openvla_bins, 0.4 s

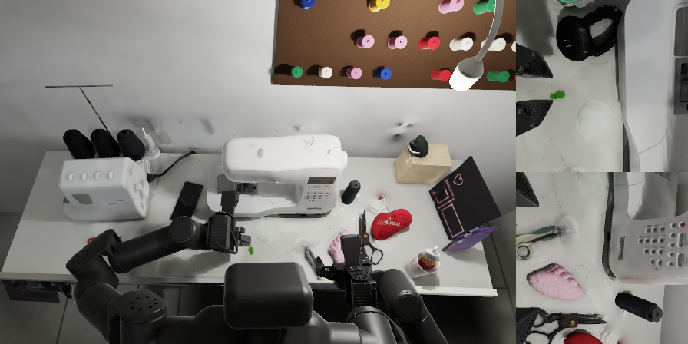R 241 254 1084, -4 -14 99, 100 -9 3, 108. L -55 225 1161, 17 29 94, 98 -1 -18, 28. Camera 1243, 1 -46 -89

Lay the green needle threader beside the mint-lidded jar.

128 128 128 128 128 128 255 139 140 138 109 102 111 62
